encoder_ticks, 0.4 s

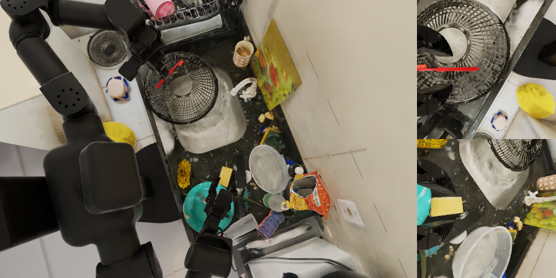R joints 6 -51 2 -150 -67 72 -12, 330 -128 125, 47 48 -74, 71 -71 -1, 49. L joints -82 108 -89 -129 -13 -38 -76, 234 396 172, 0 0 -100, -49 87 0, 49. Camera 275 -78 1158, 5 14 -99, 94 -35 0
2120,1464,2073,343,1291,2862,1913,49,1110,3277,1034,583,1901,1611,1182,49

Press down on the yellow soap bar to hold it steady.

done
